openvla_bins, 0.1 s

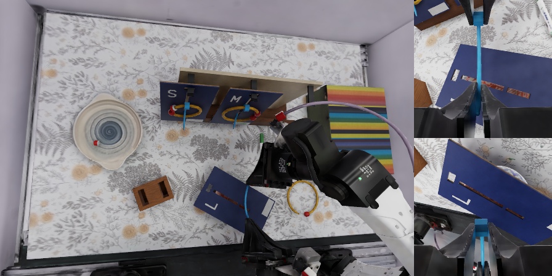R 116 105 570, -53 10 84, 84 18 51, 12. L 108 208 546, -4 -91 40, 83 19 52, 4. Camera 702, 19 -12 -97

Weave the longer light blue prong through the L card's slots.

128 128 128 128 128 128 0 128 128 128 128 128 128 66
